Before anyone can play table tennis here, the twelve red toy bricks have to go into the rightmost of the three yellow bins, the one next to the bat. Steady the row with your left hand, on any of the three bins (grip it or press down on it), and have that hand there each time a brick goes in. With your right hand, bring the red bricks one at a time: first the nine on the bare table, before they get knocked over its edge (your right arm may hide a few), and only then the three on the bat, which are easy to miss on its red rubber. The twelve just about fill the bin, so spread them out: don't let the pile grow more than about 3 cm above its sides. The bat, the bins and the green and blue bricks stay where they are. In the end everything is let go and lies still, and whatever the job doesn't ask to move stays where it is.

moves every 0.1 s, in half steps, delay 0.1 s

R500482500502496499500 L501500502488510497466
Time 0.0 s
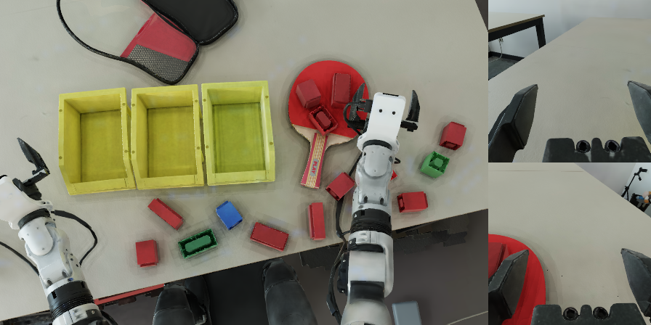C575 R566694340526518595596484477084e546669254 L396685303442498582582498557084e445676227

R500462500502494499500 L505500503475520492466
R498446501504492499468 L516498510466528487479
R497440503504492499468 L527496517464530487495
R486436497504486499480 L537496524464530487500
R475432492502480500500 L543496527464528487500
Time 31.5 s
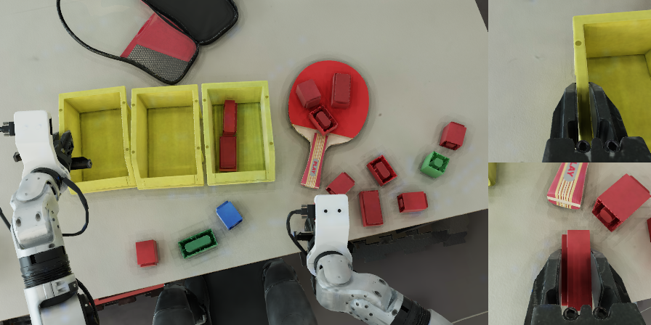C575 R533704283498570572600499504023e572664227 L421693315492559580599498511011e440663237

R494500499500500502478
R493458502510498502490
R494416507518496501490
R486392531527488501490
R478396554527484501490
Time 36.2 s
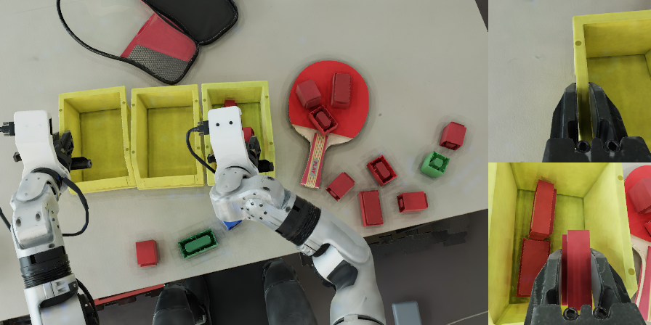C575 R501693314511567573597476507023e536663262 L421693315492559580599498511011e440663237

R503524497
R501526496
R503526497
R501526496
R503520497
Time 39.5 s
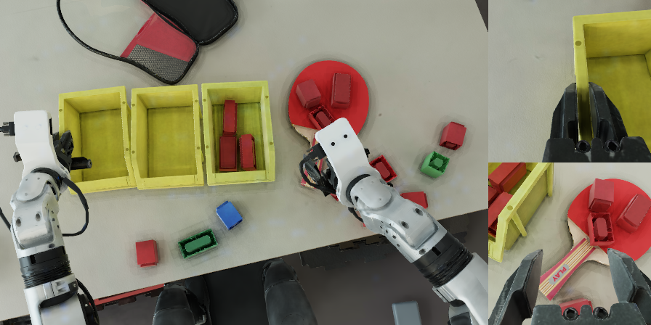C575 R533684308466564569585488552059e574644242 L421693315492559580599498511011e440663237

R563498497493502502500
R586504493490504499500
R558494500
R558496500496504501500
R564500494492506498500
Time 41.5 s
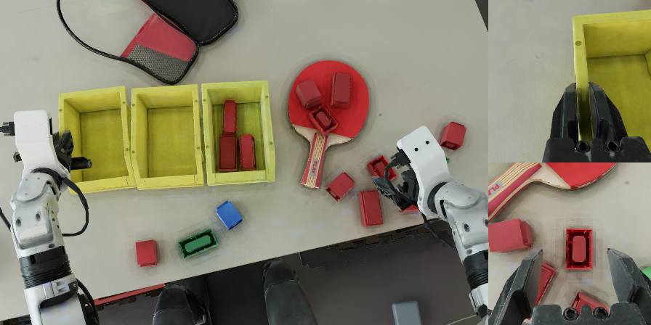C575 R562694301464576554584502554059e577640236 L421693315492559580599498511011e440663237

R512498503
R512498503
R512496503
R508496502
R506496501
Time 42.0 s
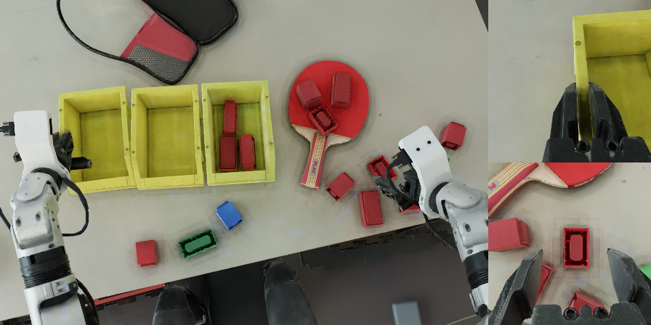C575 R563694301465576554585501553059e577640236 L421693315492559580599498511011e440663237

R504498501
hold
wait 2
R496522509
R491544518498502500500
R489556518
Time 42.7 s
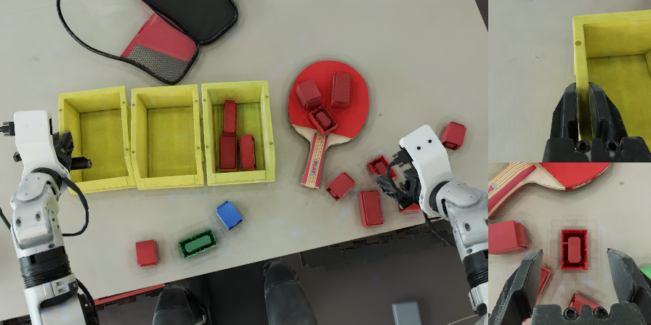C575 R563695303465575555585501552059e577641237 L421693315492559580599498511011e440663237

R496554509495504497500
R498544508
R496538509
R497524505499500498460
R496512501500498498460
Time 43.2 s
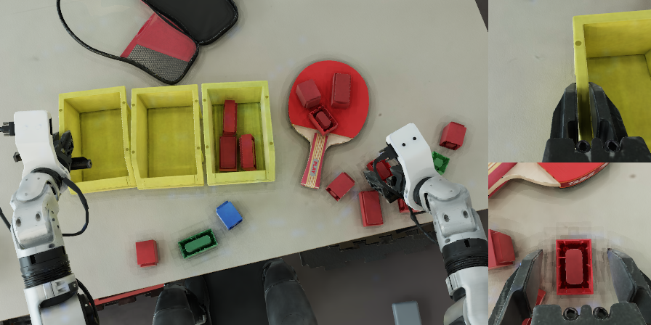C575 R562704306467577555587502550052e574650241 L421693315492559580599498511011e440663237

R494504500500498500460
R492502500500498500470
R494504500500498500470
R492502500500498500470
R484462504510504509490
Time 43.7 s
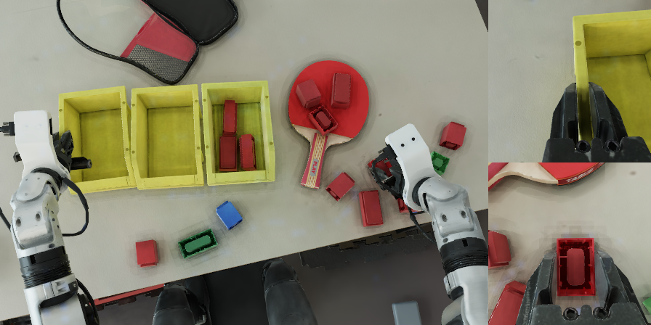C575 R562705306467577555587501550031e574650241 L421693315492559580599498511011e440663237

R476424506520510518490
R443402522525516523490
R411402541527518525490
R401426539519516521490
R414448530511516515490
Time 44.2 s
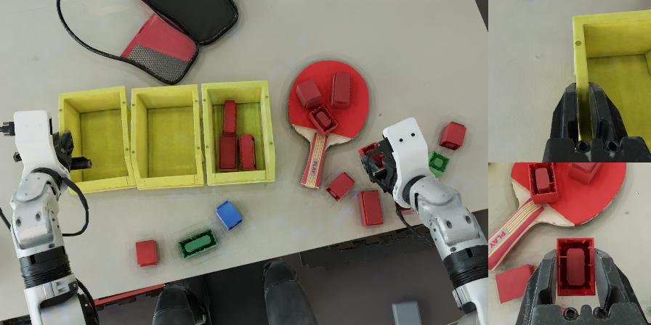C575 R553692309466566567591504542031e576646238 L421693315492559580599498511011e440663237

R422462523507514512490
R423470517501512511490
R422472515499512510490
R423476511496512507490
R420482504492510506490
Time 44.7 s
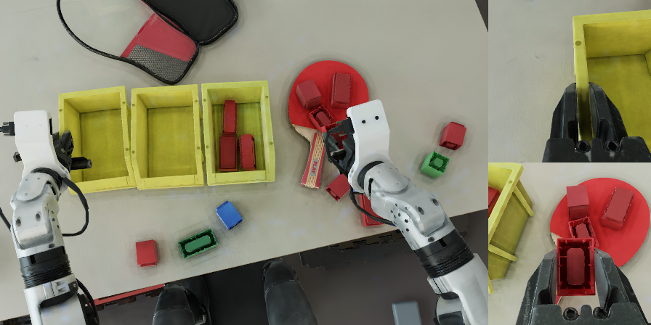C575 R538684315468560574594508533031e573650243 L421693315492559580599499511011e440663237

R419482500489510503490
R420484498488510505490
R421486494485508502490e440528549
R419488494483508502490e432528549
R421486494483508502490
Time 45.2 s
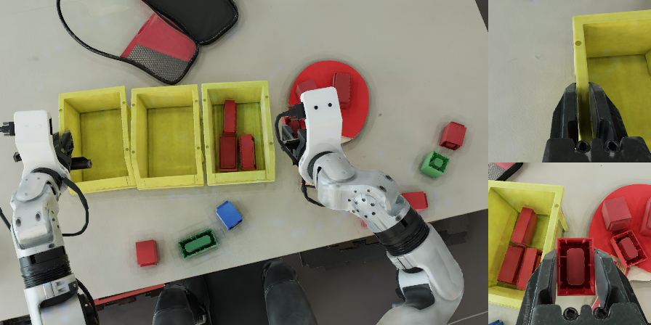C575 R518679316473564572596514524031e561656254 L421693315492559580599499511011e440663237

R427484496483510502490
R426492491483508502490
R428496492483506502490e421510527
R446496494487506501490e433514518
R464506497491504502490
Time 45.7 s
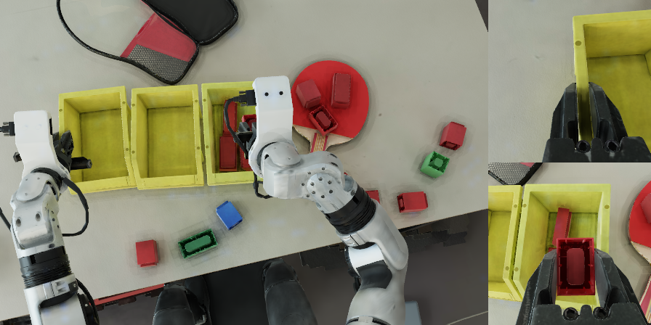C575 R504677316477571566597517516031e547658262 L421693315492559580599499511011e440663237

R483512504498508500490
R477516500500504502490
R478518498500504502490
R482516499e471522493
R482512499500502502490e469522492
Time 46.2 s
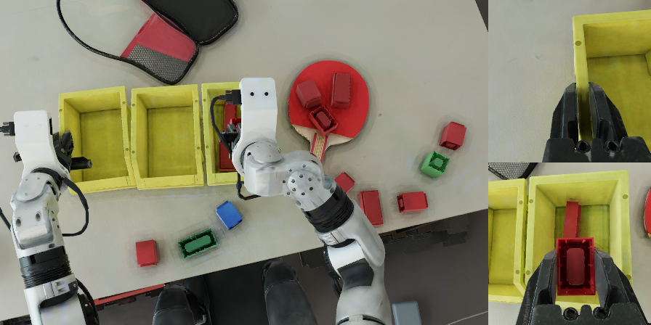C575 R498681315480575563598518510031e540661263 L421693315492559580599498511011e440663237

R485508500
R491504502502502500490
R484508498500500502490
R482504497
R486500498
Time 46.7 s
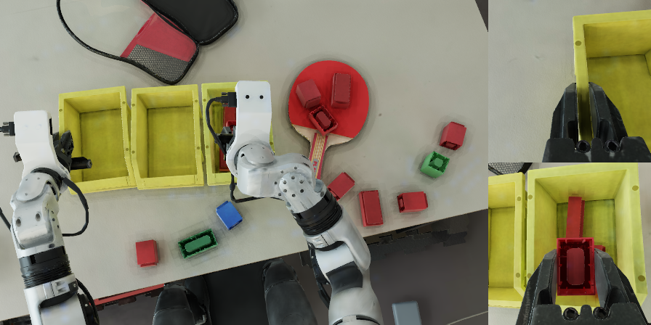C575 R497684315481575563598519507031e536664261 L421693315492559580599499511011e440663237

R488496499e486506497
R486494497e486506497
R488494497
R494494499
R490494498
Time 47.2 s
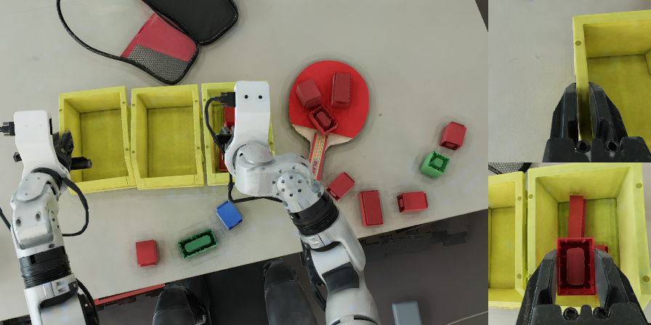C575 R496685315481576562598520506031e534665261 L421693315492559580599499511011e440663237

R492496498
R496496499
R496496501
hold
hold
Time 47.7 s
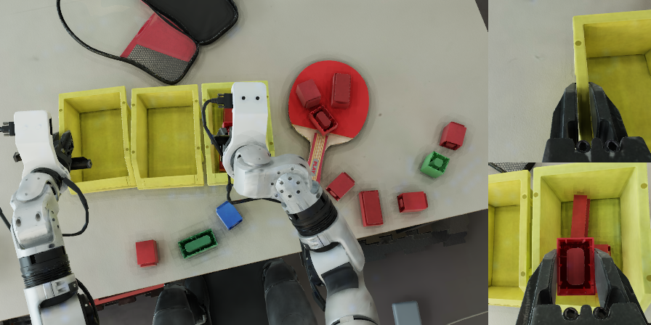C575 R495684315480575562598520508031e534665261 L421693315492559580599499511011e440663237

hold
hold
R496520499500502506490
R493536496499502510490
R493542496499504510490
R494536499500502506490
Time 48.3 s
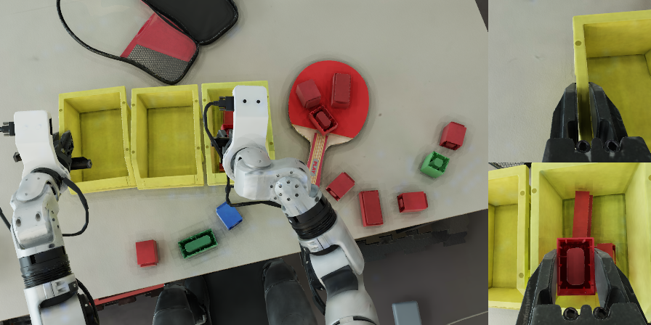C575 R494688315477575562597524507031e534667259 L421693315492559580599499511011e440663237

R496530499
R500528498500502502490
R501524496
R501522496
R500522498
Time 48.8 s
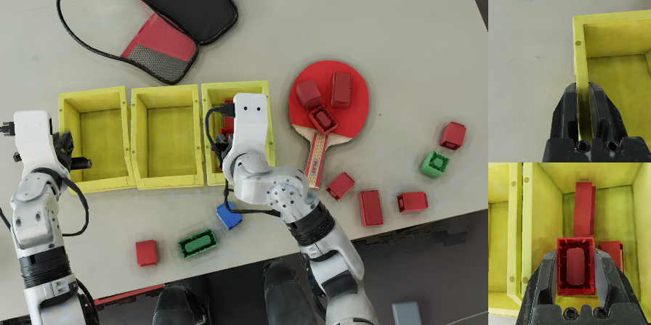C575 R493693315476574563596526506031e535669257 L421693315492559580599499511011e440663237

R500524498
R501524496
R501518496498500500514
R503512497498500500509
R503508497498500500508
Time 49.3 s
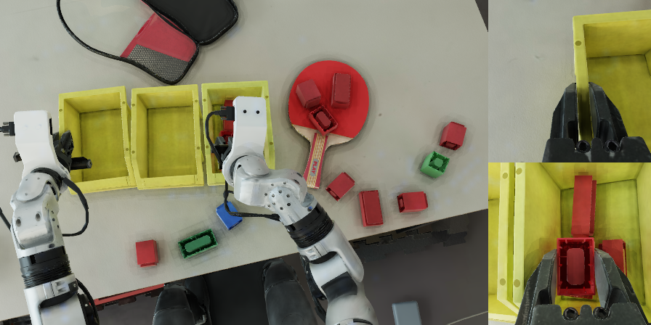C575 R493696315475574563596527506032e535670257 L421693315492559580599499511011e440663237

R503506497
R503506497
R503506497
R502506499
hold
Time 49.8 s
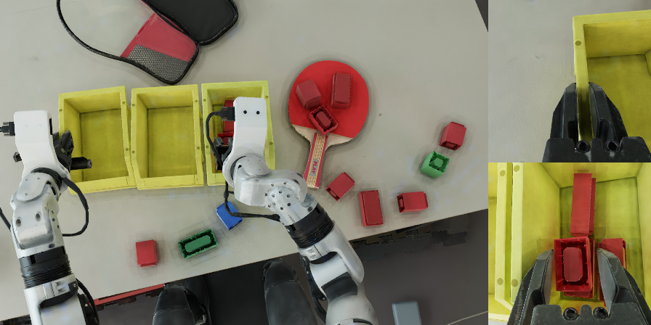C575 R493696315475574563596527506039e535670257 L421693315492559580599499511011e440663237

hold
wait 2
R506456500510504501500
R512410501520506501500
R520388501532510504523
R528396503538512504523
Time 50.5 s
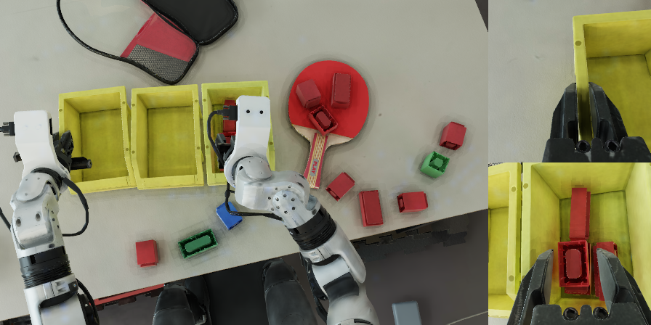C575 R495688315478569569597525505044e536670256 L421693315492559580599499511011e440663237

R551432503529516501513
R572464502517518498500
R586482502507518496500
R558488500505512497500
R556496500500510498500
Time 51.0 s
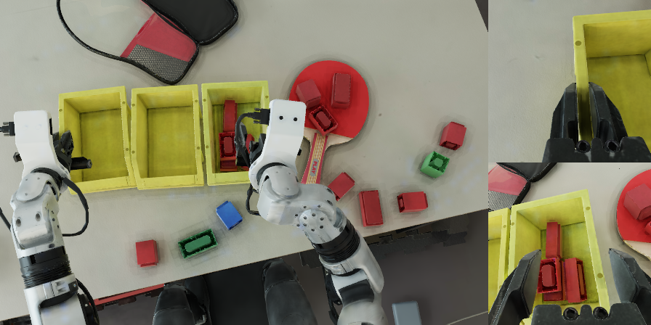C575 R508678315488558580597523498061e543671254 L421693315492559580599499511011e440663237

R565506498495512497500
R583510499493514494500
R558506498495510497500
R560506499497510497500
R566508498495512497500
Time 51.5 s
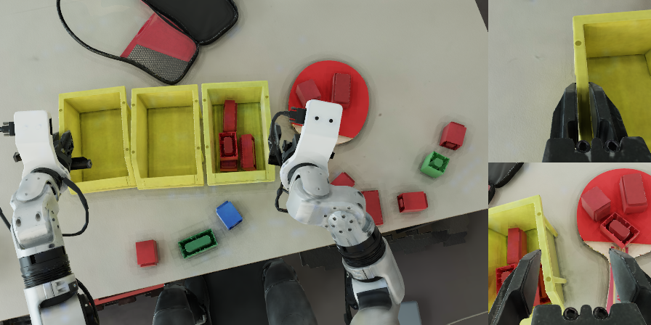C575 R521679315497561579598519489061e550671251 L421693315492559580599499511011e440663237

R585510499493514496500
R560506499494510499500
R564508500494510499500
R568510499495512497500
R587512500493516494500e523496483
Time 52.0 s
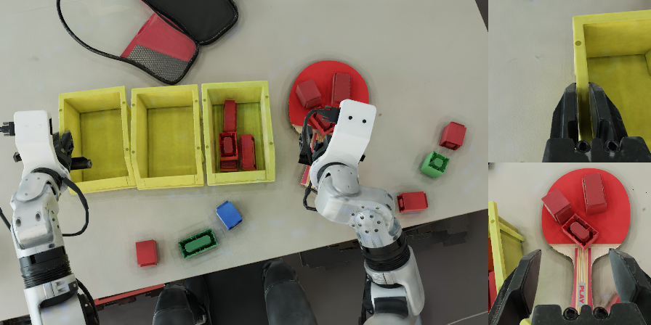C575 R537682314506564577597515480061e556669248 L421693315492559580599499511011e440663237

R562508499495512497500e511500488
R568508499495512497500
R577512497495514495500
R594514497493518494500
R568508499497514495500
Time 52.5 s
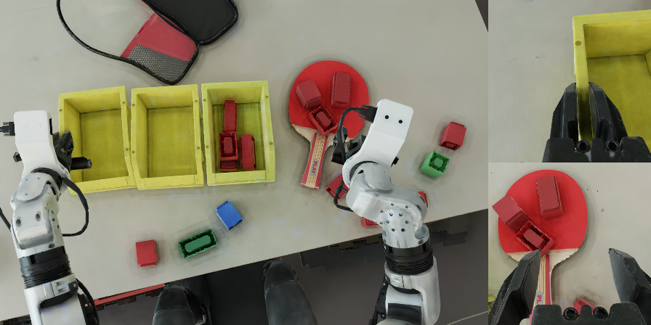C575 R551684314514567573595511471061e561668245 L421693315492559580599499511011e440663237

R570508499495512495500
R577510499495514495500
R594510497494518492500
R571510498495514495500
R571508498495512495500
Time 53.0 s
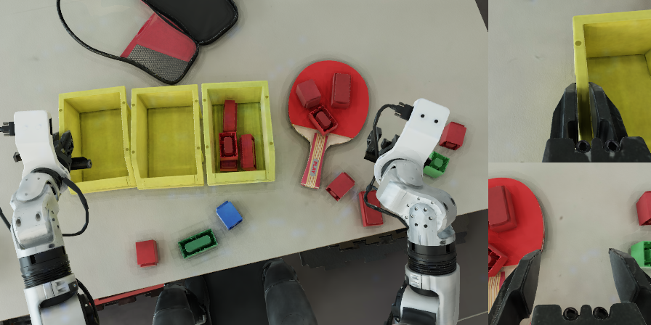C575 R566687314523569568592506462061e565664244 L421693315492559580599499511011e440663237

R579510498495512495500
R592510497496516493500
R573508496497514495500
R563508496499512496500
R555506495499508496500
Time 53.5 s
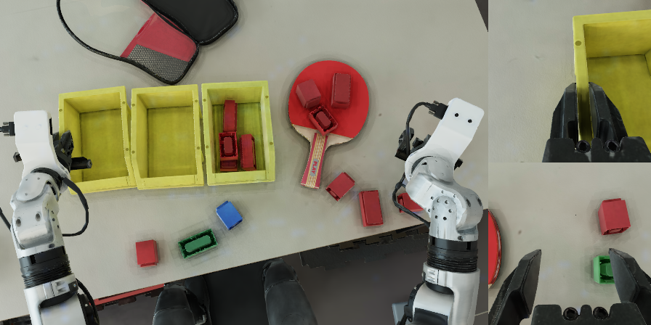C575 R580690314530571564589503455061e568660243 L421693315492559580599499511011e440663237

R555504495499508496500
R547504495499508496500
R540502496501506496500
R533498498501506496500
R531494500501506496500
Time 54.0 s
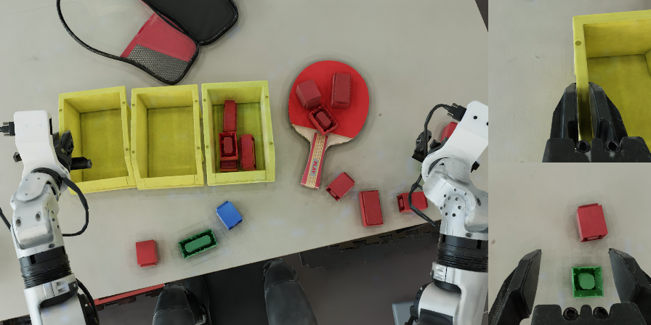C575 R588692314533571562588501452061e569658243 L421693315492559580599499511011e440663237

R528498497500506498500
R527496499
R527494499501504496500
R525496498499504496500
R516494500
